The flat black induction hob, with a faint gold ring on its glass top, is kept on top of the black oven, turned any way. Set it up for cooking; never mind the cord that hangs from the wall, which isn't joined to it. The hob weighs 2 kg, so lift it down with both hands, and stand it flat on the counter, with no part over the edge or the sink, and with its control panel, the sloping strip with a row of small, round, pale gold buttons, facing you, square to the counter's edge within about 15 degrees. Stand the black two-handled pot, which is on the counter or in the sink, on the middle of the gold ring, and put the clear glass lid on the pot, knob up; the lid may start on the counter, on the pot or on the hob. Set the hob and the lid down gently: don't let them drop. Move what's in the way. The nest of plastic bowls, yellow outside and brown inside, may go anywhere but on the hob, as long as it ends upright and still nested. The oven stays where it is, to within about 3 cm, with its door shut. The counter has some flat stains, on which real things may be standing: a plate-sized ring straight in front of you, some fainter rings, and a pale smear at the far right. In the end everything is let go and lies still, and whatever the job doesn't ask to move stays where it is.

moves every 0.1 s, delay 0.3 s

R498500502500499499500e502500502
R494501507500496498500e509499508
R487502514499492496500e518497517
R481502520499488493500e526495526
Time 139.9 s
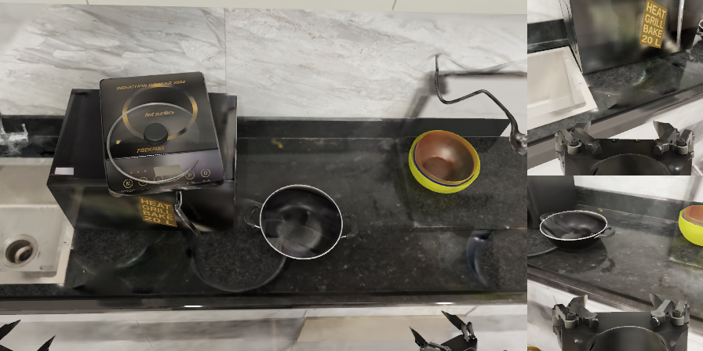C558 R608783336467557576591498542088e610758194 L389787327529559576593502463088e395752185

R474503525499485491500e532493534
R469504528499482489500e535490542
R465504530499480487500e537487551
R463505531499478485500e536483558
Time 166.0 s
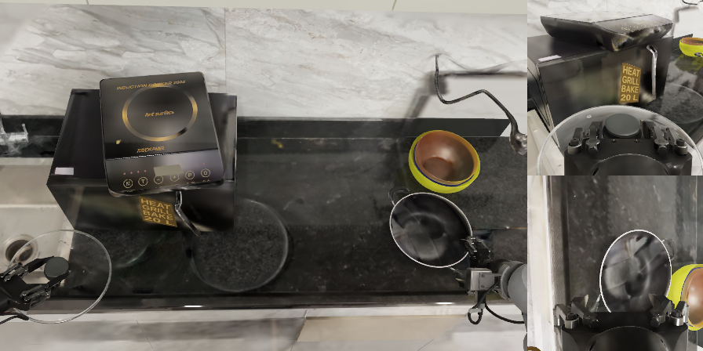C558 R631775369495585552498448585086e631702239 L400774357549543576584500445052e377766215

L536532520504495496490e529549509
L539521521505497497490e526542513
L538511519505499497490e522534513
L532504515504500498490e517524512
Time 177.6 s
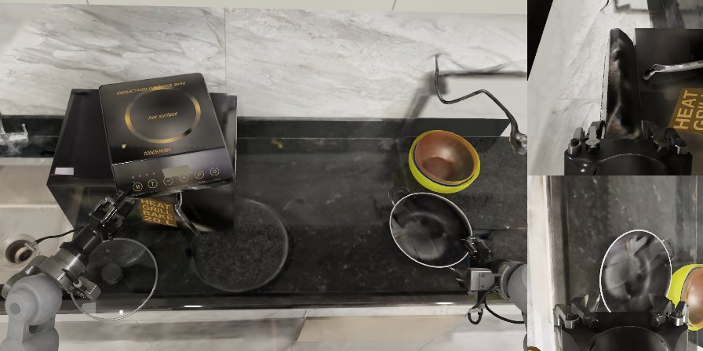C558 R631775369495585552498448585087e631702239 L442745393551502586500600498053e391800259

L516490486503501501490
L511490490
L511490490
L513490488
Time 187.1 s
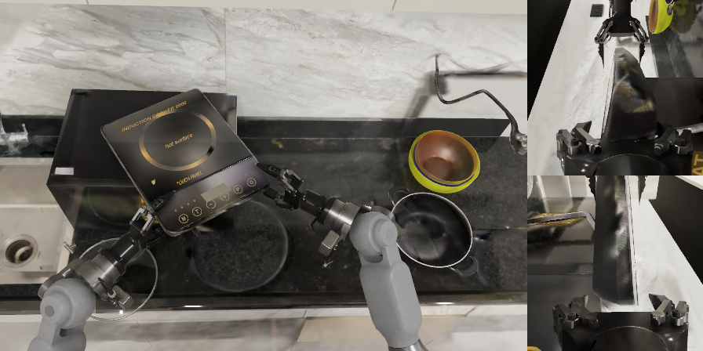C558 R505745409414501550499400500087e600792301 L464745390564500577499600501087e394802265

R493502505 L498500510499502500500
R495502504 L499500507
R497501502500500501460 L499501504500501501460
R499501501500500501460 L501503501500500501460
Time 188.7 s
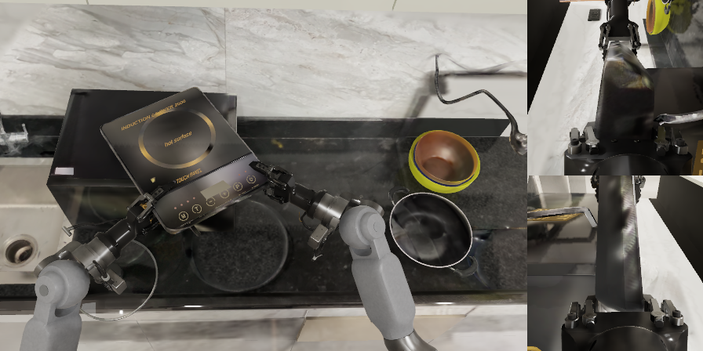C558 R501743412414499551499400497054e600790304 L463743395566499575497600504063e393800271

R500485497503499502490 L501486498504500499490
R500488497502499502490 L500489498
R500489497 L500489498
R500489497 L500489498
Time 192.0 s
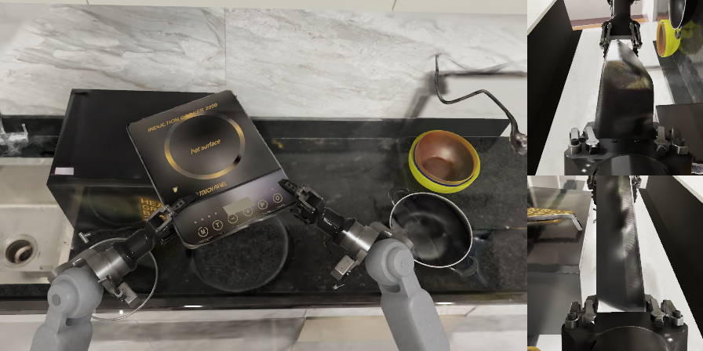C558 R518736395420494559501400492054e617787282 L478737383574494567499599510063e395802271

R511505490 L512505492499502501490
R511506491500502498490 L512506492499503501490
R511506490500503498490 L512505492499503501490
R512506490499503498490 L512505492
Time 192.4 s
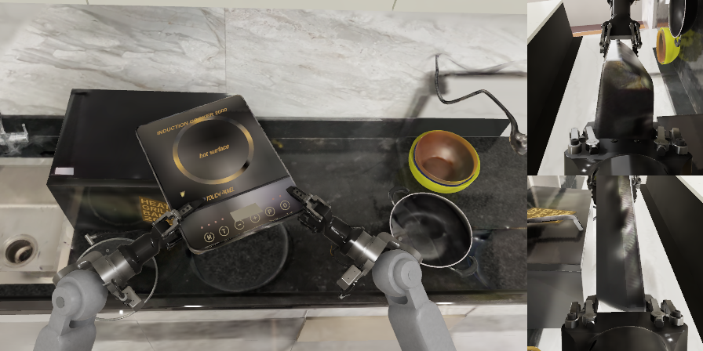C558 R523736391421494562501400492054e620785276 L482736380576494565499599510063e396802271

R511505491 L512505492498502500490
R511506491500502499490 L511505492498502501490
R511507491500502499490 L512506492499503501490
R511505490500503498490 L512505492
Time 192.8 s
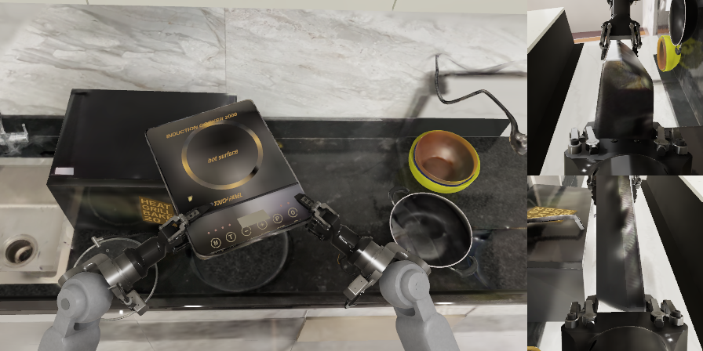C558 R527735387423494564501400492054e622785270 L486736378578494563500599510063e396802271

R512504490500503498490 L512504492499502500490
R511504490 L512504491499502501490
R511505491499502498490 L512505492498503501490
R511505491499503498490 L512505492498503501490
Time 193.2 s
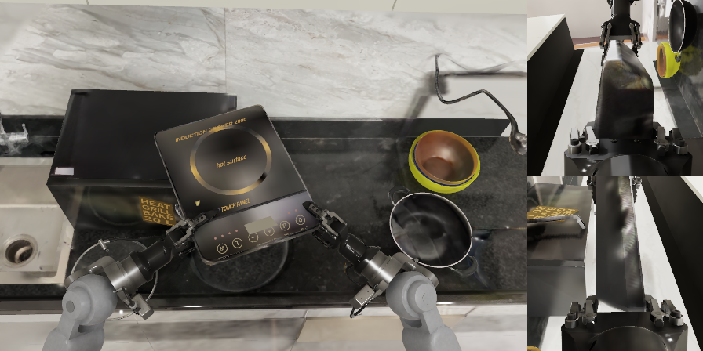C558 R532736383425494566501400492054e624784262 L490736374580494560499599511063e397803272

R511505491499503499490 L512505492
R512506491 L512506492499502501490
R512506491499502498490 L512506492499503501490
R511505491499503498490 L512505492498503501490
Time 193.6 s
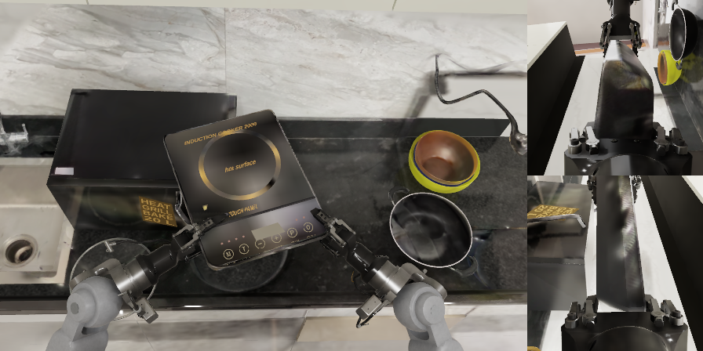C558 R536736378427494568501400492054e623785255 L494736372581494558500599510063e398803273

R511505491500503499490 L512505492
R512505491 L512505492499502501490
R512506491499502498490 L512506492499503501490
R512505492499503498490 L512506492498503501490
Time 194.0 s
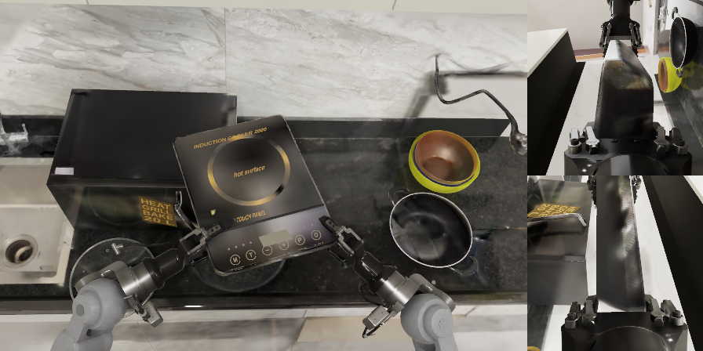C558 R540736374429493570501400491054e621787249 L499736369583494555500599511063e399804273

R511505492499503499490 L512505492
R511505492499503499490 L512505492499502501490
R512505491499503498490 L513506492499503501490
R512505491499502498490 L513506492499503501490
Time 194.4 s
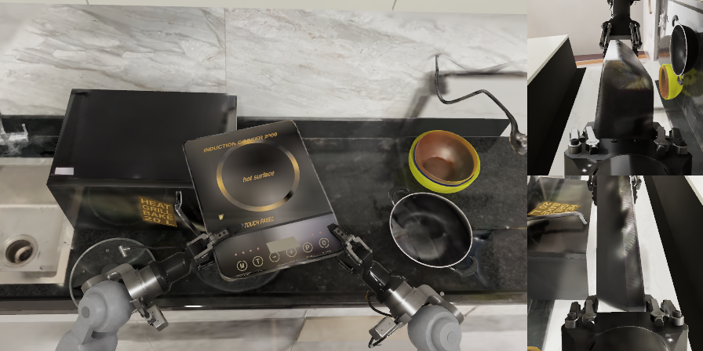C558 R544736371431494572500400491054e619789244 L502736366584494553500599510063e400804274

R511505491499502499490 L512505492
R511506492499503499490 L512506492499502501490
R511506491499503499490 L512506492498503501490
R511506491 L512506492498503501490
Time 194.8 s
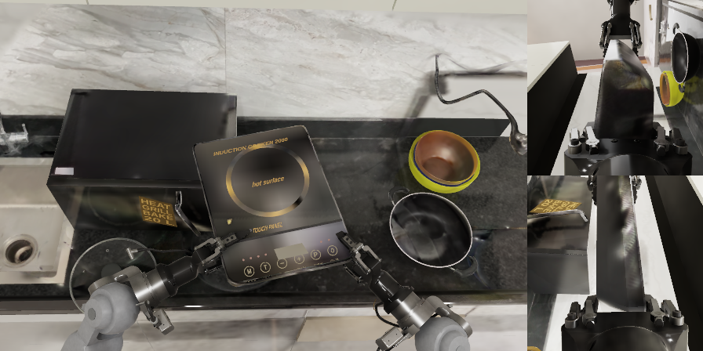C558 R548736366433494574500400491054e616792238 L506736363586494550501599511063e401805275

R511505491499502498490e496498485 L512505492
R512505492499503499490 L512505492499502501490
R512505492499503499490 L512505492499503501490
R512505492499502499490 L512506492498503501490
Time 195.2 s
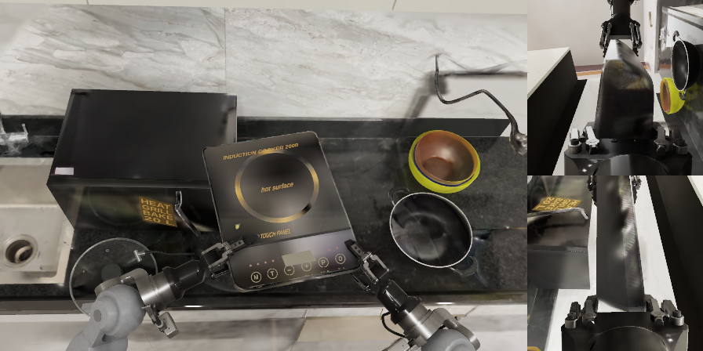C558 R552736362436494576499400491054e612794232 L511736360588494548501599510063e402805276

R512505492498502499490 L513505491498502501490
R512505492498503499490 L513505491499502501490
R512505491499503499490 L513505491499503501490
R512506491499502499490 L512506492499503501490
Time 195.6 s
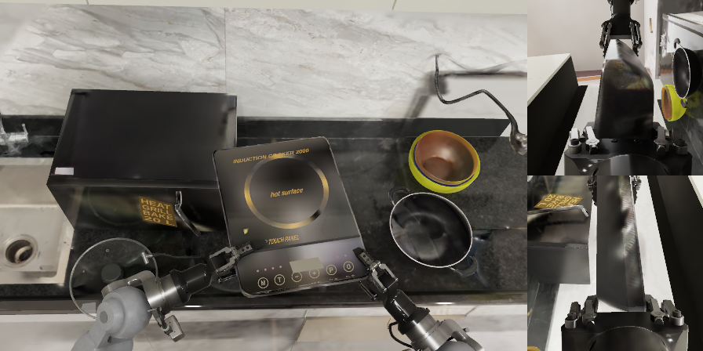C558 R557736358438494578499400492055e608795226 L515736357589494545502599510063e404806278

R512505492499502499490 L512505492499502501490
R512507492499503499490 L512507492499502501490
R511509492498503499490e492497483 L512509492498502501490
R511511493498502499490e493495482 L512512492498502501490
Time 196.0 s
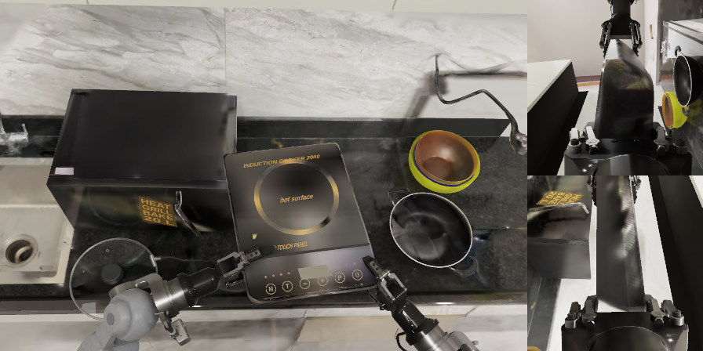C558 R561736353441493580499400491055e604795221 L520736354590493542502599511063e406807279

R511512493499502499490 L512512492499502501490
R511512492499502499490 L512512492499503501490
R511510492499503499490 L512511492499503501490
R511510493498503499490 L512511492499503501490
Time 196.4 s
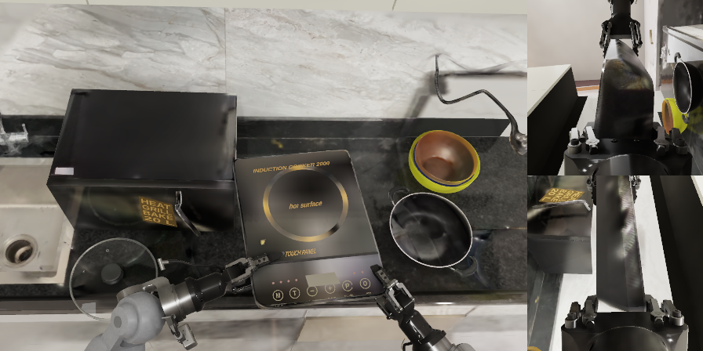C558 R565738350443493582499400491055e600796216 L523738352591494540502599510063e408808279

R510509494498502498490e495495487 L510510493
R507514497 L507514495
R505518499 L505518497
R504521500 L504521498
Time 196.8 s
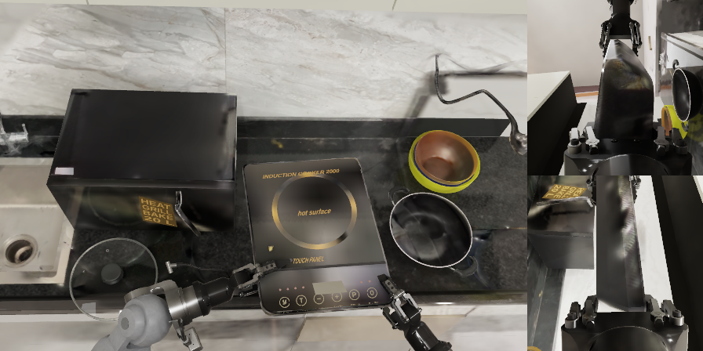C558 R569740346445494583498400491054e595797210 L527741349593494537502599511063e409809277

R504521500 L504521498
R504520500498501499490e491497489 L504521498498501501490
R504520500e492495488 L504520498
R504521499 L504521497
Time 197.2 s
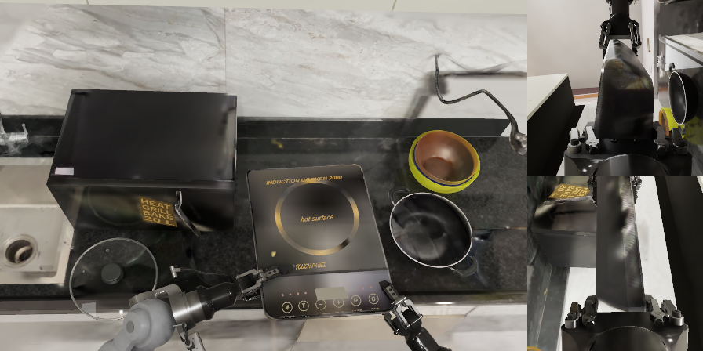C558 R570746345445494584498400491054e591797208 L528746348593494537502599511063e409810273

R504521499498501500490 L504521497
R504521500 L503521498
R503520501e511472476 L503521498
R503521500e514469477 L503522498498501501490
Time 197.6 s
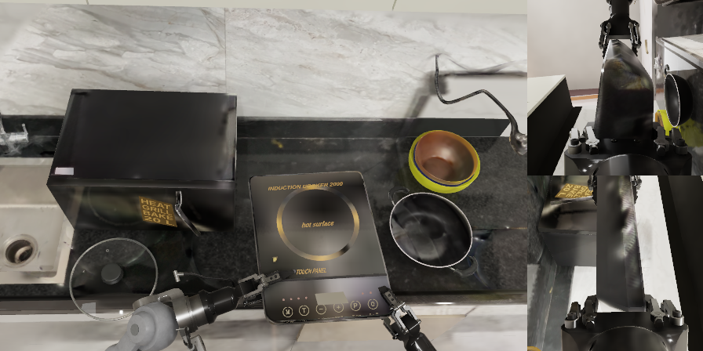C558 R571751344446494584498400491054e588795203 L529752348593494536502599511063e409812269

R503522500 L503522498
R503522500 L502522498
R502521500e507482489 L502522498
R503522500 L502522499
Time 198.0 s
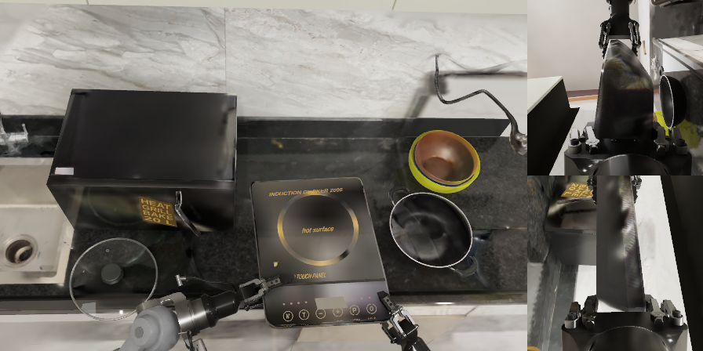C558 R571756344447494584498400491054e589789197 L530757347593494536502599511063e410812265

R503521500 L502521499e492497492
R502521500 L502521499e490496493
R502521501499501499490 L501521499
R502521501 L501521499
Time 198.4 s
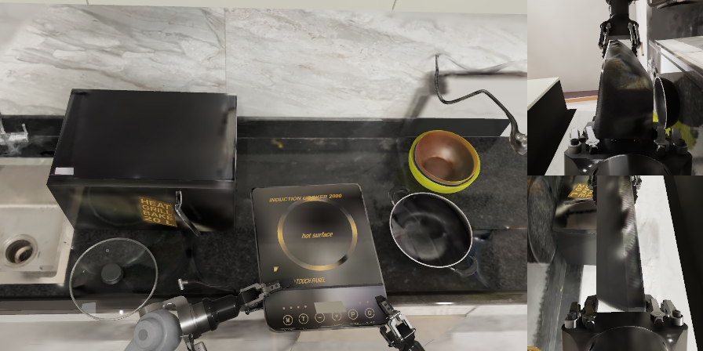C558 R572763343447494584498400491054e590785194 L530764347593494535502599511063e409813260

R502521501e510484494 L502521498
R502521501e514480494 L502522498e491496495
R502522500 L502522498e489494496
R502522500 L502522497498501501490
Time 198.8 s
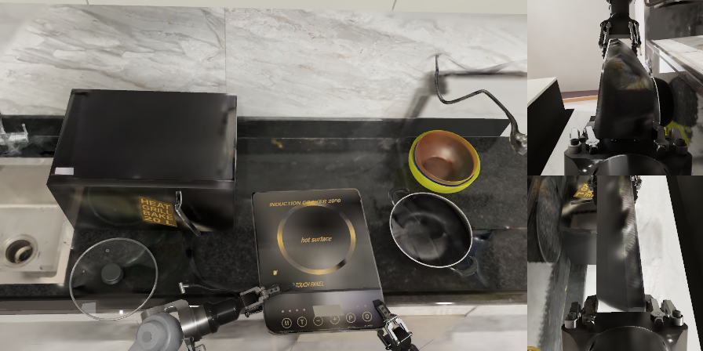C558 R572769343447493585498400491054e590783193 L530770347593494536502599511063e406811258

R502520501e512486498 L502521497
R502520501e518480498 L501521498
R502521500 L501521498e491495497
R502522500 L501522498e489493499
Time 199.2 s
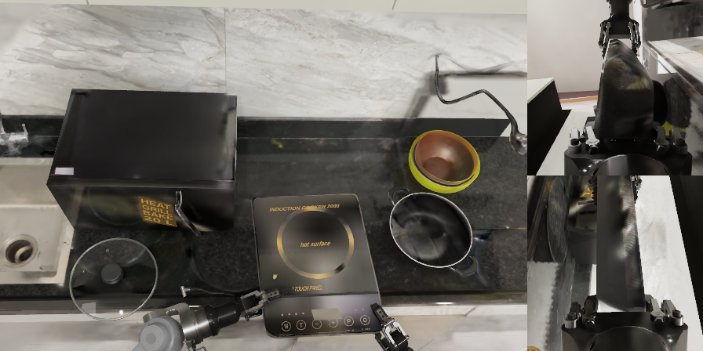C558 R572774343447493585498400491054e592780192 L530775347593494535502599511063e404810257

R502521501e515485501 L501520498
R502520501e521479502 L502519498
R502521500 L501521498
R502522500 L501522498e493496498
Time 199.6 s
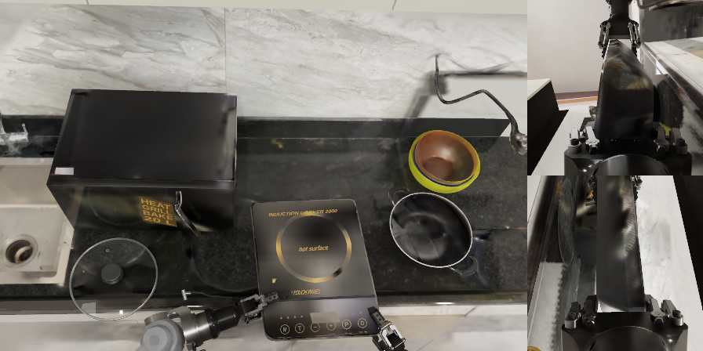C558 R572780343447493585498400491054e595776192 L530781347593494535502599511063e402809255

R502520501e518485505 L501520498e492495500
R502519501e523479507 L501519498
R502520500 L501520498
R502522499 L501521498
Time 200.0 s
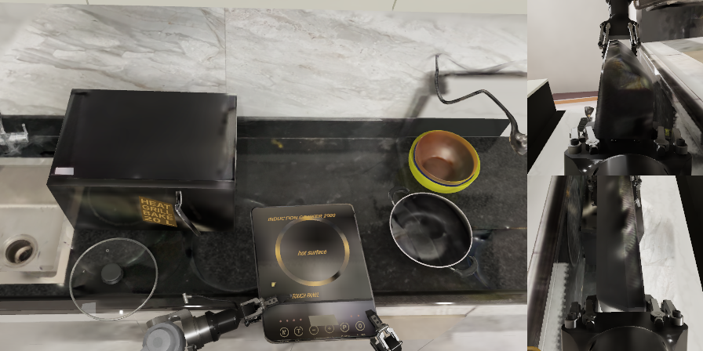C558 R572786343447494585498400491055e600772193 L530787347593495535502599511063e401808254

R501521500e515490508 L501520498e495496500
R501520500e518487509 L501519499e494496502
R501521499 L501520498
R502519499 L501519497
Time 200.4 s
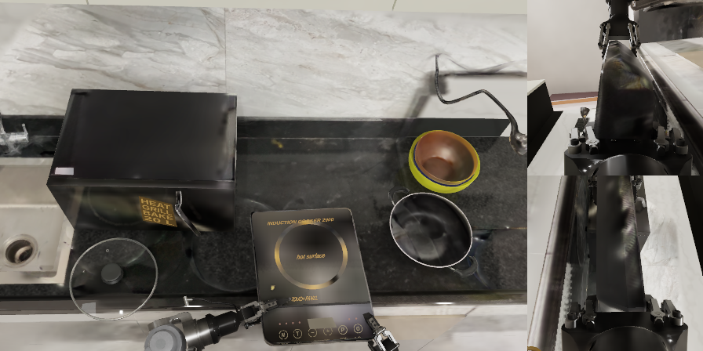C558 R572793343447493585498400491055e606768195 L531794347593494535502599511063e399808254

R501518500497500499490 L501518498497500501490
R501519501495500500490e513490508 L501518499495500501490
R501516501495500500490e515488509 L501515499495500501490e496497503
R502516499496499500490 L501514498495500501490e494496503
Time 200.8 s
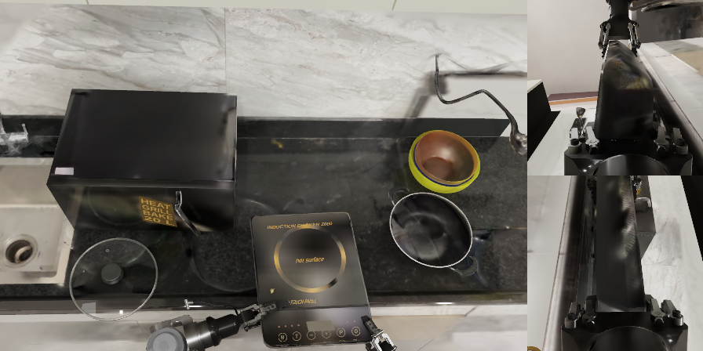C558 R572798343448494585498400493055e609766197 L531799347594495535502600510063e398807255

R501515499496500500490 L501513498496500502490
R501513500497500500490 L501511499496500501490
R501512500497500499490e508493506 L501510499496500501490
R501511499497499499490e510492506 L501510499496500501490
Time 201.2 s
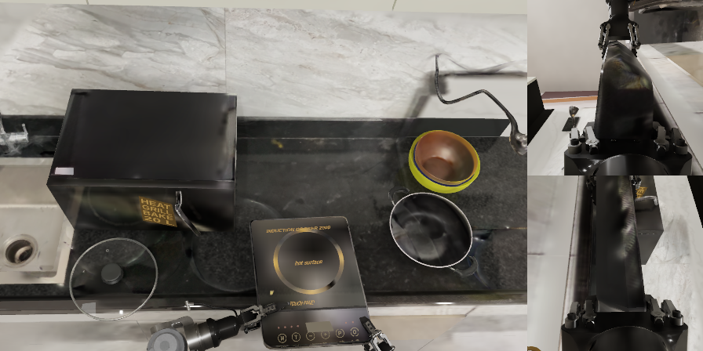C558 R572803344447498585500400498055e612764199 L531803347594498535501600505063e397806255

R502510499 L501509498497500501490
R502511498 L501510498
R502512498 L501511498e496497502
R502511499498500498534 L501510498497500501525e496497502
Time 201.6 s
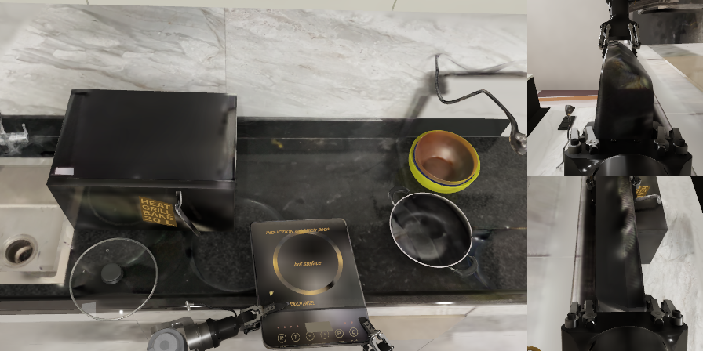C558 R572804344447499585501400499055e614763201 L531805347594498535500600503063e397806256

R501510498498500498534 L501510497497500501525
R501510498498500498527 L500511497498500502520
R501511498497500498508e504495502 L500511497498500502505
R501514498497500497500e504494502 L500514497498500503500
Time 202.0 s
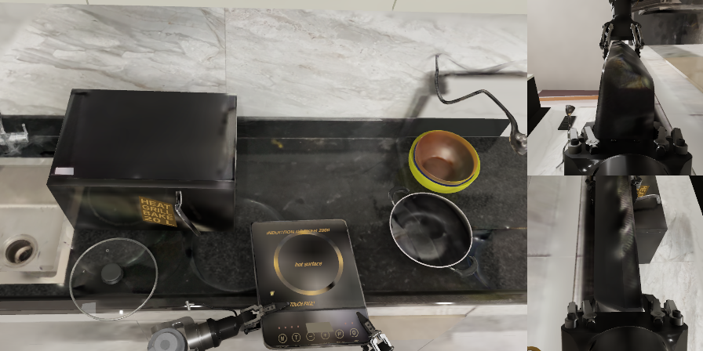C558 R572804344447498585502400498082e614763201 L531804347594497535502600503085e397805257

R500515497497499497500 L500514497498500503500
R500511497497499498500 L500513497498500503500
R500507498 L500512497498500503500
R497503496499498500500 L499508493
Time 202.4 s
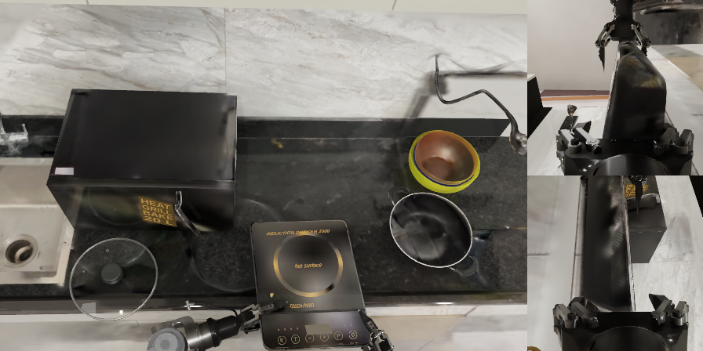C558 R572805344448499585501400499086e615762201 L531804347594497535502600503087e396805257

R493500493500495500500 L497503488499499501500
R491500490500494500500 L497501484
R493500491500494499500 L497499484
R493501491499494499500e513485509 L496498485
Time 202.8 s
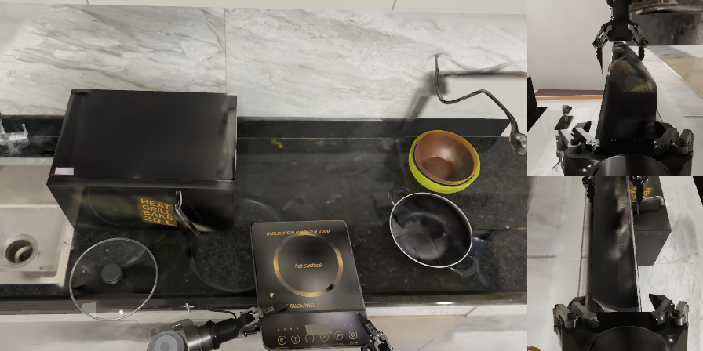C558 R571806342444500583500400501086e616761202 L530807345593500536500600501087e395805255

R494500492499495500500e514483511 L496497487500499499500
R493501492500495500500 L499497488
R493501491500494500500 L503498487501499499500
R492502491499494500500 L504498485
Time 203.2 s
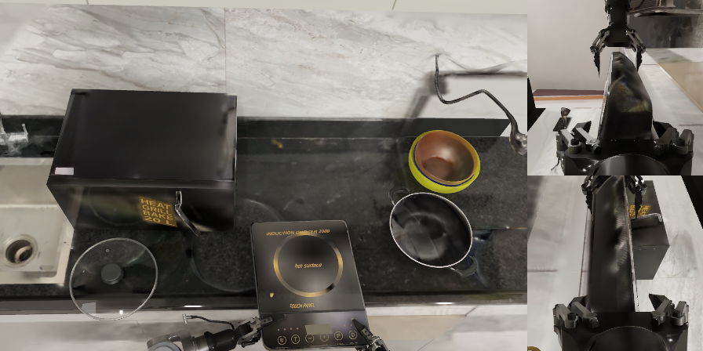C558 R567806338437500578500400500086e619757205 L529807338593501536499600500087e393803250

R493502491499494499500e513484513 L504499483500499499500
R492501491500494499500e515482516 L504498484
R493502492500494499500 L504498485
R493503491500494500500 L506498487500499500500
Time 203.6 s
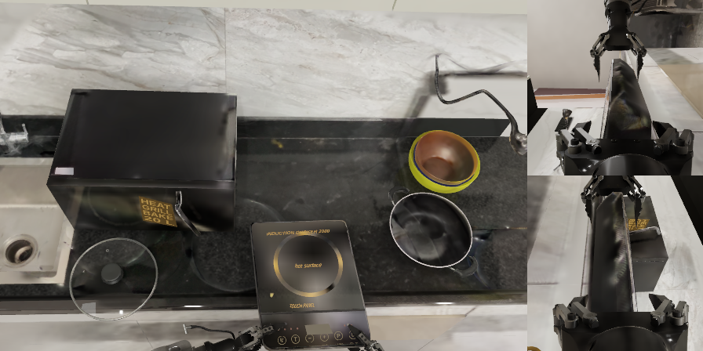C558 R564806335431500572500400501086e623754208 L530807333593500538499600501087e392802245

R492502491499494500500 L509498488
R492502491499494500500e511486515 L512499487
R492501491500494500500e513483518 L511500488499499500500
R492503490500494499500 L511501488
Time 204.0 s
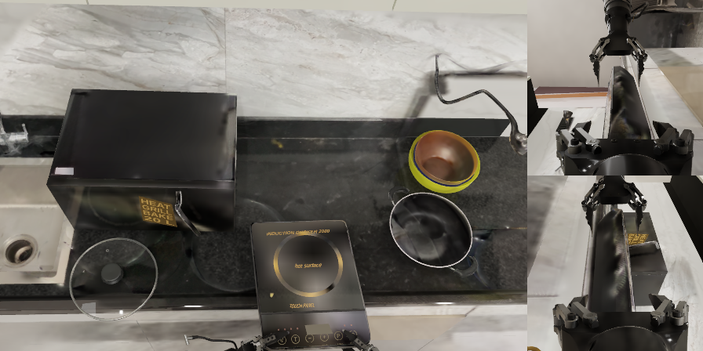C558 R561806332425501567500400501086e626750212 L532806329592500539499600502087e393802242

R492503490499495499500 L511500487
R492501491499495500500 L511499491
R492499492500494500500e510487517 L512498493
R493499493500495500500e511486519 L511498494500499500500
